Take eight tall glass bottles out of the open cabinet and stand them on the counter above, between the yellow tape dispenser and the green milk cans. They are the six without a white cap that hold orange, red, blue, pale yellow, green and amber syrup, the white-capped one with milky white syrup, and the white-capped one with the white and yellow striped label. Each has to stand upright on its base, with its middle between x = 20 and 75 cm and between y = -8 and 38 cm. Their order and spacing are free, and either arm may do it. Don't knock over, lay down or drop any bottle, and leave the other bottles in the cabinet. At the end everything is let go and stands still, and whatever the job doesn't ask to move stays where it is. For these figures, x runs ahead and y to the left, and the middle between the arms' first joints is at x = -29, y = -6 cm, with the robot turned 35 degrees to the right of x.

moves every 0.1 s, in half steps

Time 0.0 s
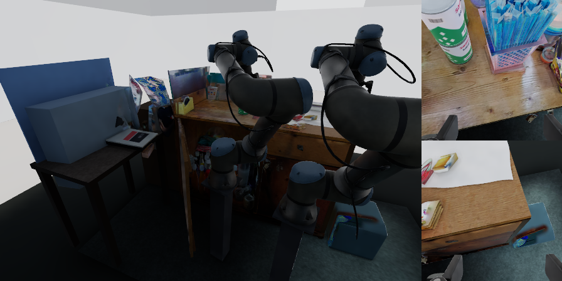C527 R661565485526588540583500445087 L558568554527588538584498446088

R485492499498498501468 L473490522500492500500
R467484496498494501468 L444482542500484500500
R443472494497490499469 L405470568500474500500
R432468491497486499485 L386466574502470499500
R414468489498482501500 L360460578503464501500
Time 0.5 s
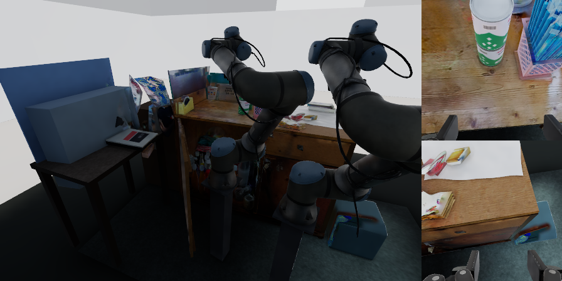C527 R653561484525588540586499449055 L544564563522588542590498457088

R403472488499478503500 L346460575503462501500
R402486491501476502500 L332460566501460502500
R408496497503476501500 L329462557500462500500
R421524510503478503500 L324464542500462500500
R425546523504478505500 L321466532502464499500
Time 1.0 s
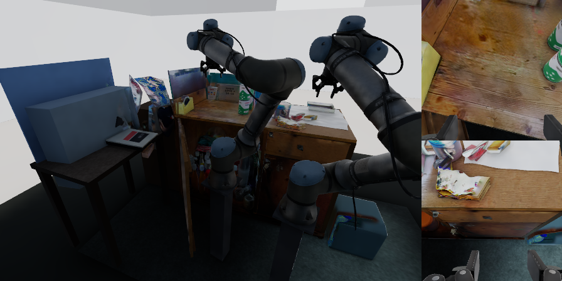C527 R631561483515589544594501467055 L503554578506588547599499489088

R432570537504480505500 L320468516503464501500
R433576546505480503500 L319470508503464501500
R437584551505480503500 L318472493501464502500
R439584552505480503500 L317474483501464502500
R439586550503482503500 L318476468501466502500
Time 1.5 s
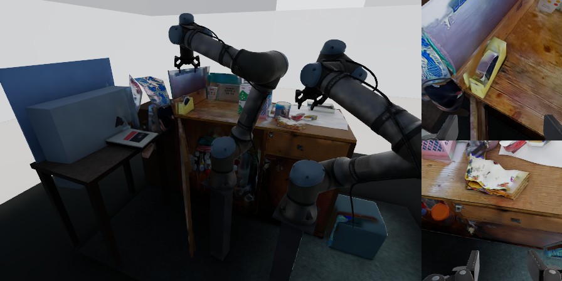C527 R618577492506587548598504481055 L467548578493587548599500514088

R439586550503482503500 L322478458500466500500
R439588550503484503500 L326478446500466500500
R439588550503482503500 L328480439500466500500
R436588547503482501500 L334484425501466502500
R435588545504482501500 L336486418501468502500
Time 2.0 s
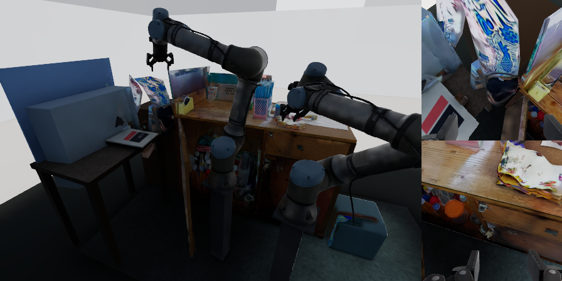C527 R602598504496586551600507496055 L424543564479587545591500542088

R434588543504484501500 L343486403501468502500
R436588542504484501500 L346486398501468502500
R434590541504482501500 L354488386501468502500
R433590539504482501500 L360490382501468502500
R432590537504482501500 L368490371501470502500
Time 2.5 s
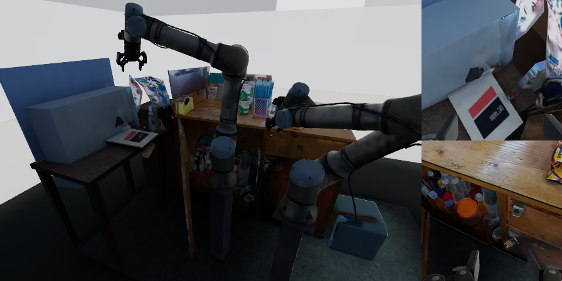C527 R588618514489584553599508509055 L391541540468587538578501563088

R432588535504484501500 L373492365500470500500
R431588534506484500500 L382492356500470500500
R432586531506484498500 L390494353500470500500
R436584528504484499500 L402496345501470502500
R437582525504484499500 L407498341501470502500
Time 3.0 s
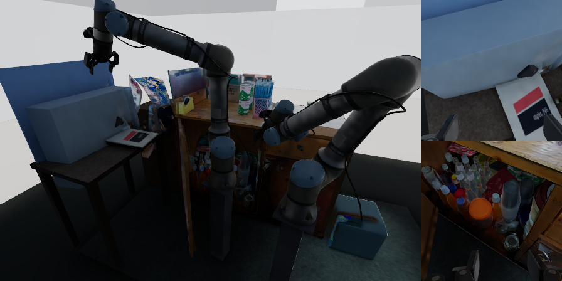C527 R573637521482582555597507521055 L366539507459586530561502579088

R436582523504484501500 L417498334501470502500
R436582522506484498500 L423498332500472500500
R436582522506484498500 L434500328500472500500
R436582522506484498500 L442502327500472500500
R437586525506484500500 L454504324501472502500
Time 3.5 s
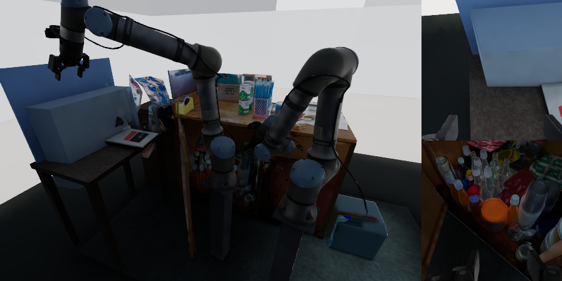C527 R558655526476579556594505534055 L351539469453586520542502591088

R436588530507484502500 L459502320499472503500
R439588539508484504500 L470502329499474503500
R445588544508484504500 L478502339498476501500
R460578562506484504500 L487504361500480500500
R472568575506486506500 L492506376500482500500
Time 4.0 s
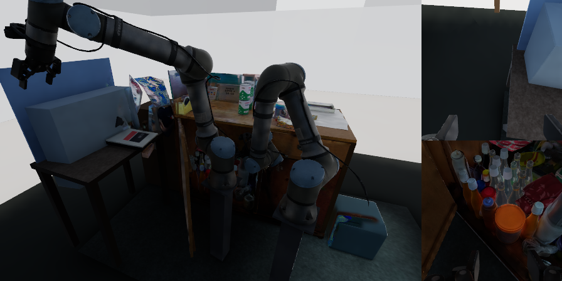C527 R546674536467575556589505545055 L345540433449586510524503597088

R486550596507488508500 L497506402500486500500
R488544603507488508500 L499504416500488500500
R484534609508492504500 L499500452500494500500
R475534608509494501500 L501502478
R463530597510498499500
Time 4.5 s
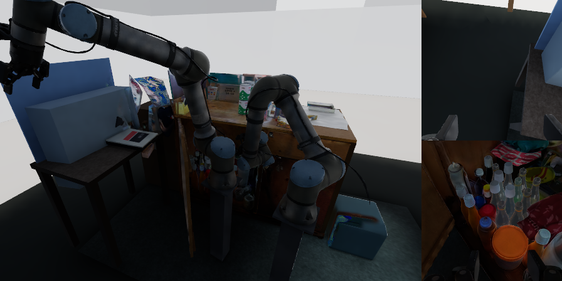C527 R542683559460570558585506552055 L345540420449586507518503598088

R458528590510500499500
R456524570508502497500
R457520561508502497500
R463516546505502496500
R465514539505502496500
